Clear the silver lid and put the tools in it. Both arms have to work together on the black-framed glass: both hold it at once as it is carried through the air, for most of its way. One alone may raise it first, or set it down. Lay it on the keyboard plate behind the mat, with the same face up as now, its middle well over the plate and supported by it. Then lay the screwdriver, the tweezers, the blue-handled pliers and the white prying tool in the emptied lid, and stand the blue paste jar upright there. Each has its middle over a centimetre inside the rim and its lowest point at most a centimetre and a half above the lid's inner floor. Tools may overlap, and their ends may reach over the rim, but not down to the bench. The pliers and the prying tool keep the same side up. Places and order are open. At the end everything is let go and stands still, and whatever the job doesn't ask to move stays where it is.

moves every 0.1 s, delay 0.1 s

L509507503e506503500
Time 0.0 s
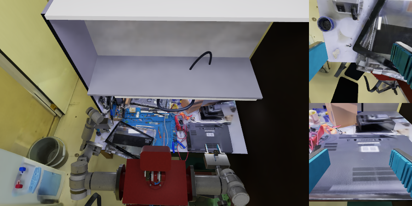C559 R600803344502540592600501498075e593763210 L407798369501600501600499499074e392769330

L532524511501498501500e520511498
L560542517503498502500e536518495
L580549518507500502500e547522491
L587543514510502501500e550520487
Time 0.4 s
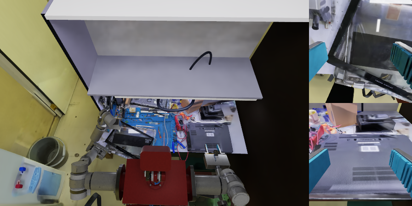C559 R600803344502540592600501498075e593763210 L427811373500600504600500501074e402774328

L579530510511504500500e543514487
L552516506508503499500e527508491
L518505503504501499500e509503496
hold
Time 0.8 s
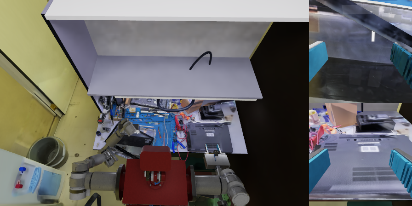C559 R600803344502540592600501498075e593763210 L455822375502599516600499497074e417779323

L498501502
L498501502
L498500502
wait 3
L500501500500500501460
L499502500500500501460
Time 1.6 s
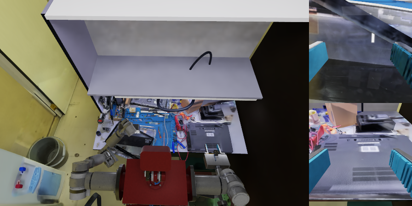C559 R600803344502540592600501498075e593763210 L455822376501599517600499497062e417780323

L500502501500500500483
L500502501500500500495
L499503500
L499503500e493498503
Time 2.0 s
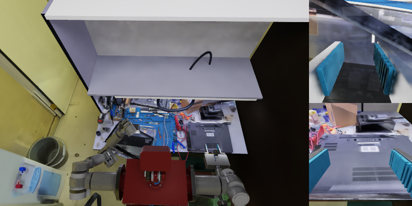C559 R600803344502540592600501498075e593763210 L455822376501598517600499497034e417780323

Le493497504
L500501500
L500502500
hold
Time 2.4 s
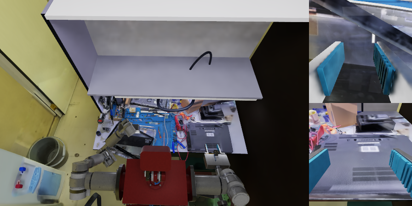C559 R600803344502540592600501498075e593763210 L455823376501598517600500497034e415779324

L500502500
L500503500
hold
hold
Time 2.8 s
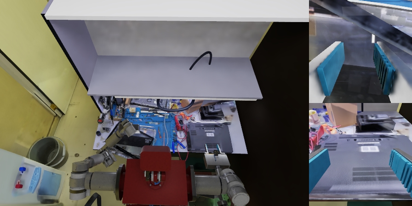C559 R600803344502540592600501498075e593763210 L455824376501598517600499497034e415779324

L500502500e495498503
Le495498503
L499501500
L500502500
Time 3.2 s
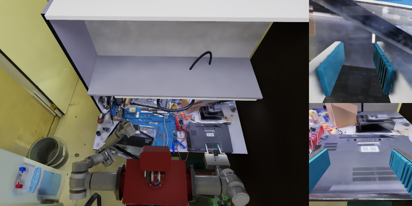C559 R600803344502540592600501498075e593763210 L454824376501598517600500497034e414779324

hold
L500502500
L500502500
hold
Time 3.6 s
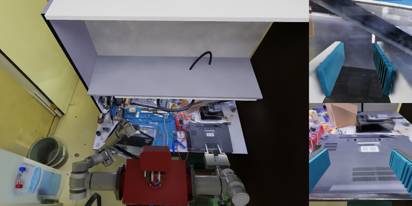C559 R600803344502540592600501498075e593763210 L455825376501598517600500497034e414779324

L500502500
L500503500
L500500500
hold
hold
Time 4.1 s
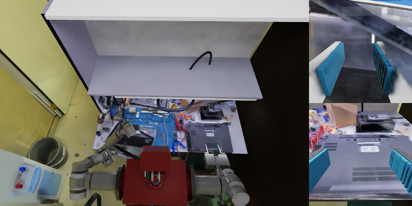C559 R600803344502540592600501498075e593763210 L455825377501598518600499497034e414779324

L499499500
L499498500
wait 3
L501501500
L501503499
L500502494
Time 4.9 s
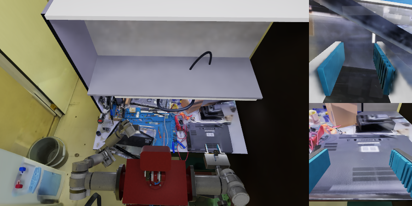C559 R600803344502540592600501498075e593763210 L455825376501598518600500497034e414779324

L499501489
L497501487
L497501487
L497501487
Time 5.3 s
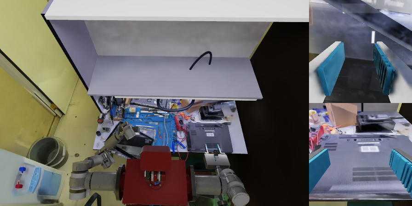C559 R600803344502540592600501498075e593763210 L454825372501598518600499498034e412782321

L498501486
L498501487
L497501487
L497501487
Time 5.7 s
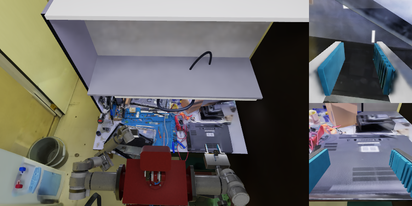C559 R600803344502540592600501498075e593763210 L453825367501598518600499498034e411784318

L498501487
L498501487
L497501486
L497501486
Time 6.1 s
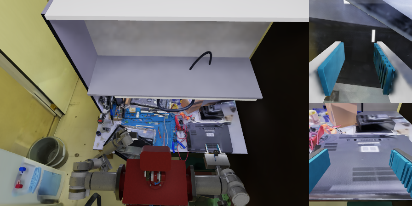C559 R600803344502539592600501498075e593763210 L452825362501598518600499498034e411786315

L497502487e505508487
L499501492e507506489
L499501492
L498501490
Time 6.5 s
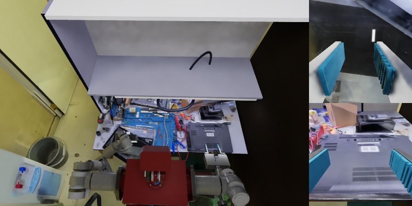C559 R600803344502539592600501498075e593763210 L451825358501598519600499498034e412788311

L498501491
L498484489
L497466486e520497505
L499478493e515498503
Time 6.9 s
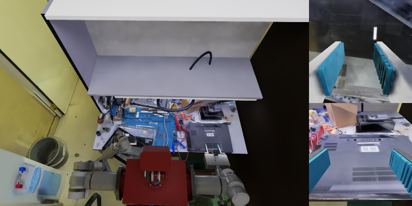C559 R600803344502539592600501498075e593763210 L449819352500599517600500497034e413788310

L501496499
hold
L500501500
L500500500
L500500500
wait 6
R494500499499498503493 L499501501496500493500
R488501499499496506493 L499501502491501486500
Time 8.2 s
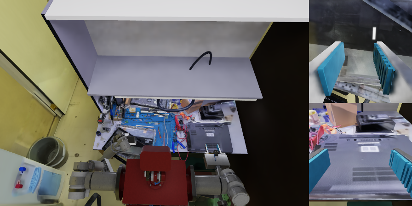C559 R600803344501540592600502498072e594763210 L450818352503599516600498497034e415788310

R486502499499495506492 L498500502491501483500
R486501499498495506493 L497499502492500483500
R486501498498496507493e525496503 L496499500493499482500
R486501498498496507495 L496499498495500482500
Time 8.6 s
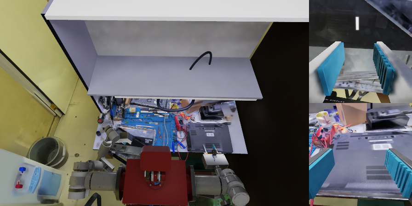C559 R594803344491541591599513505062e602762210 L449818352527596503596473498033e411789309

R487501498498495505500 L495498496496499482500
R486501498498495506500 L494497495497498481500
R486501499499495506500 L494497493499497481500
R486501499498496506500 L494497491500496481500
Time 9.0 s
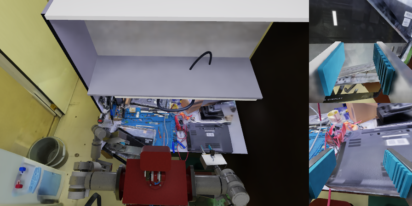C559 R588804343480542589597522511059e612761212 L447817351553585498585447501033e406790302

R486501498498496506500 L494497490501496483500
R487500498498495506500 L493498489503495484500
R487500498498495506500 L494498489503495486500
R486501498498495506500 L495499489502495488500
